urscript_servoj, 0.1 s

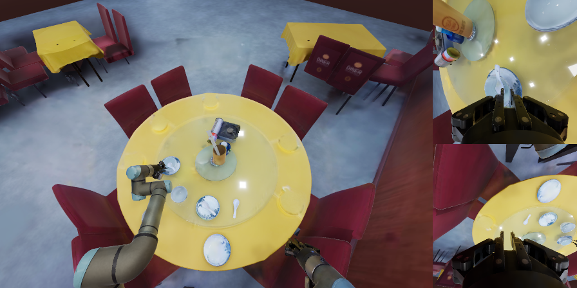R joints 45 -128 111 -95 -71 -41, 369 -303 407, 46 1 -89, -1 100 0, 19. L joints 99 -49 78 -147 -108 -57, 804 430 113, 47 -24 -85, -75 40 -53, 17. Camera 312 24 1224, 55 3 -83, 5 -100 0
servoj([0.7890, -2.2279, 1.9458, -1.6523, -1.2350, -0.7152]) # right
rq_move(199) # right
servoj([1.7348, -0.8611, 1.3685, -2.5587, -1.8926, -0.9956]) # left
rq_move(206) # left

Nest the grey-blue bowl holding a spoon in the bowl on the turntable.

rq_move(198) # right
servoj([1.7810, -0.8274, 1.3326, -2.5411, -1.9461, -0.9164]) # left
rq_move(204) # left
